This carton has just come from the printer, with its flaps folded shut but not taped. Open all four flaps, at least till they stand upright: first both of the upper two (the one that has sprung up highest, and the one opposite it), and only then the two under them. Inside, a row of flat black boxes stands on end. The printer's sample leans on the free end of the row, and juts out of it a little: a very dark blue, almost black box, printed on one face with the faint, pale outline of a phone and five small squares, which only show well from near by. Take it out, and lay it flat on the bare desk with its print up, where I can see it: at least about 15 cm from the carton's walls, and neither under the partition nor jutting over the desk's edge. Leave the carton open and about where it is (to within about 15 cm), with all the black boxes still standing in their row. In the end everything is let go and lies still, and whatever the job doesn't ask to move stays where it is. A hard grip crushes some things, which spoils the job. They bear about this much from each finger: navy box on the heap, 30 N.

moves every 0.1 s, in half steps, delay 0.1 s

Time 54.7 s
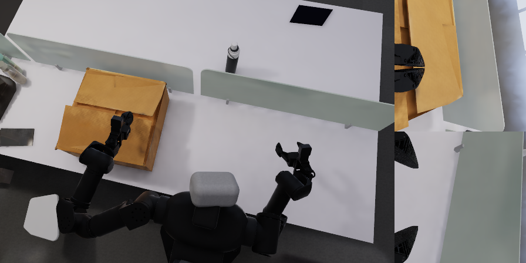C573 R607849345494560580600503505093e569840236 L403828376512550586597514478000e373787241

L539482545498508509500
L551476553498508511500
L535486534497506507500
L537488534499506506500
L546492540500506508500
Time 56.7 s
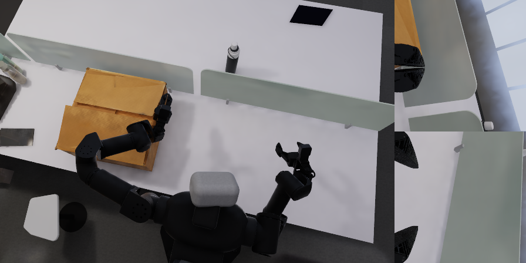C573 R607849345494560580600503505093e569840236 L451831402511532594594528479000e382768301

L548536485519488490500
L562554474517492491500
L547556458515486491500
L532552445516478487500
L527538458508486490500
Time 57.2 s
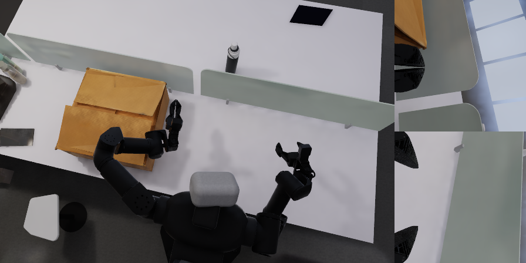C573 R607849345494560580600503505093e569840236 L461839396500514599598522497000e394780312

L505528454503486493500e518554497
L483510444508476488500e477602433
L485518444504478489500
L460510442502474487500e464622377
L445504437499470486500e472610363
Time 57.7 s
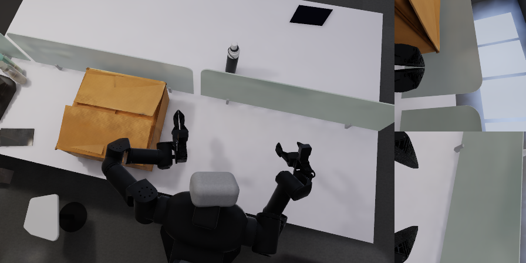C573 R607849345494560580600503505093e569840236 L463844385488509599598516510000e397799307

L438502432497470486500e485600356
L454502454498478490500e495564397
L455504456496480491500
L458496449498478492500
L458498443498478490500e517548395
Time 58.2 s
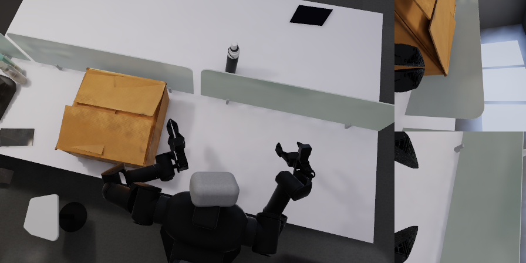C573 R607849345494560580600503505093e569840236 L452844371468511594595507531000e394819279

L465504458498484490500
L471502465499486494500
L476498468499486496500e517520442
L478500470497488494500
L481500475499492494500
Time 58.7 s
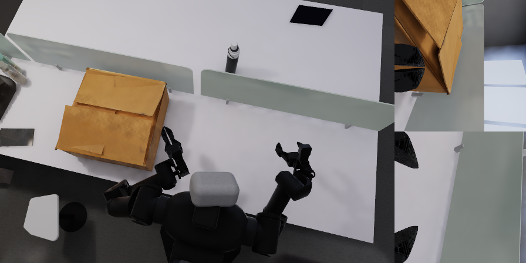C573 R607849345494560580600503505093e569840236 L444844361456514589590503544000e398826261

L484498481501494496500e516512454
L489500484499494496500e523516451
L487502484497492496500
L490498488500494498500
L491498487e523510459
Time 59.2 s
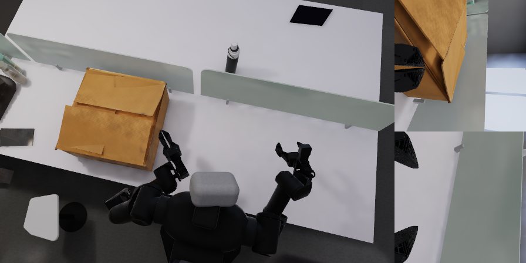C573 R607849345494560580600503505093e569840236 L441844356452516586587500549000e401828252

L491498487500496498500e531514447
L488502488497494496500
L495498497
Le510504488
Le510504490
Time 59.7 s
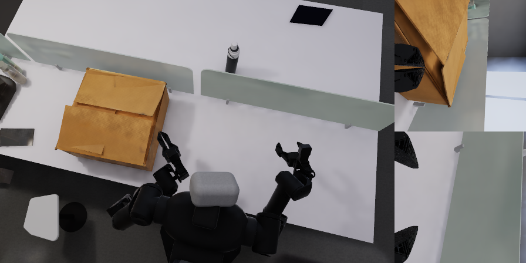C573 R607849345494560580600503505093e569840236 L439844354450517585586500551000e405830246

hold
hold
hold
L485510515
L470518532
L460520538e521508482
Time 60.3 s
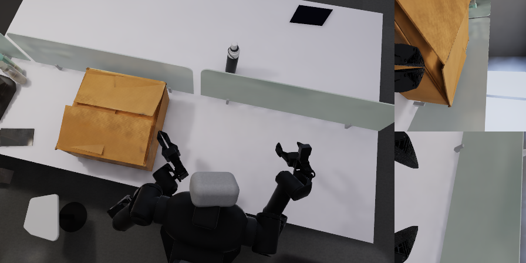C573 R607849345494560580600503505093e569840236 L438845356450517585586499551000e406830245

L460514538e530512476
L457514531
L462506534
L465492531505498503500
L464480527507498505500e506504499
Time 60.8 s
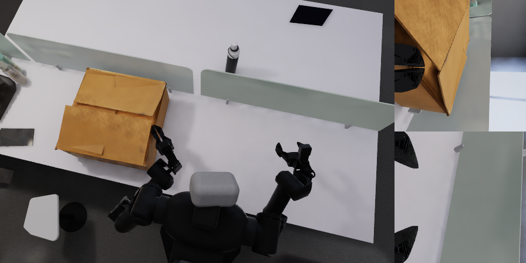C573 R607849345494560580600503505093e569840236 L430848365450517585586499551000e408831243

L465458511512496508500e506500489
L462438495518492511500
L476426472521494512500
L483422456521494514500
L487424441523494514500e502486447
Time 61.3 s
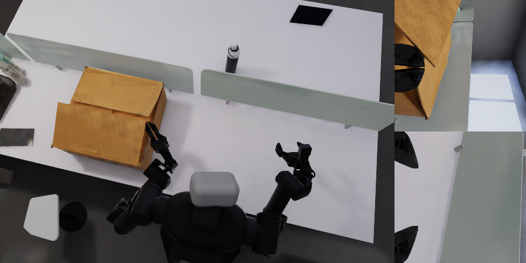C573 R607849345494560580600503505093e569840236 L424836366447503585585499553000e407830241

L489430433521494514500e508484435
L488442417519494513500
L487442409521494512500
L488464417512494510500e510464423
L488480427507496507500e523468420
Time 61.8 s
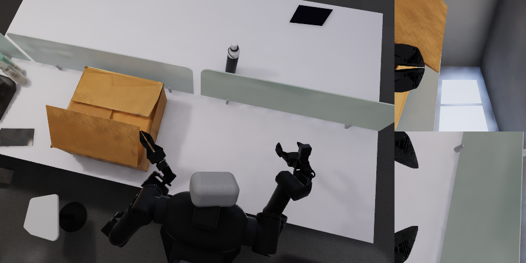C573 R607849345494560580600503505093e569840236 L421816345445476580582499557000e405823226

L484486428505496505500
L491492455
L491500455e515470452
L490500439e519458439
L484508428498496500500
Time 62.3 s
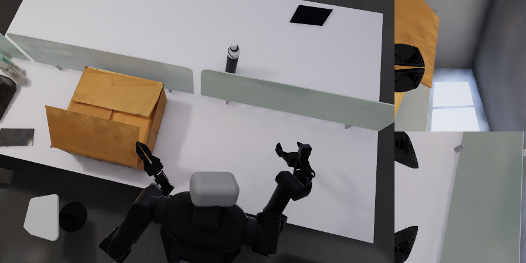C573 R607849345494560580600503505093e569840236 L419812332444471578582499558000e407815213

L489504453
L492514457491500496500
L489520441486500492500
L489526431484500491500e508424448
L494518456491502496500e515450462
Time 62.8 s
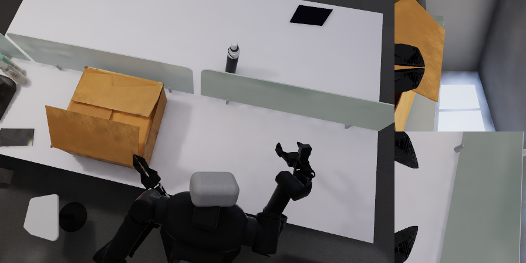C573 R607849345494560580600503505093e569840236 L415815315442478579581499559000e407801201

L490526459487502494500
L484538450482502489500
L482544440477502486500
L491526463486502492500
L490532469484504493500e500456488
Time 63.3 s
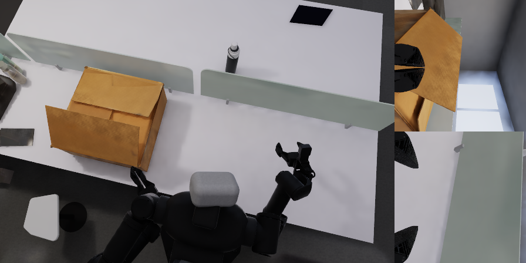C573 R607849345494560580600503505093e569840236 L412823303442494581581499558000e405786195

L485548462479504486500e494446491
L482550459477502488500
L483552467478504490500
L484558468477506488500
L485556472479506488500
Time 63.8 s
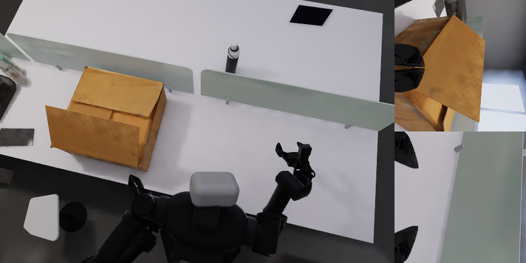C573 R607849345494560580600503505093e569840236 L409833296444513582583499556000e402776195

L491532483489504494500
L494524489491504496500e494486503
L492532489489504494500e493488505
L492530489491504496500
L495524493493504497500
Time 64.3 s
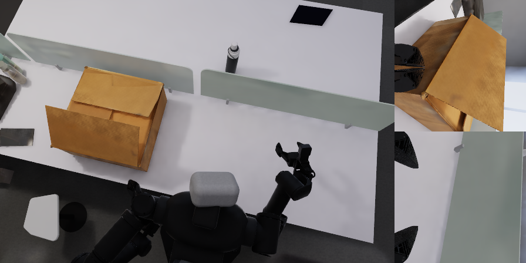C573 R607849345494560580600503505093e569840236 L406844291449528581584499554000e397771198

L495520493493502497500
L497516494493502497500
L497514494495502497500
L497514496496502499500
L497514494496502499500
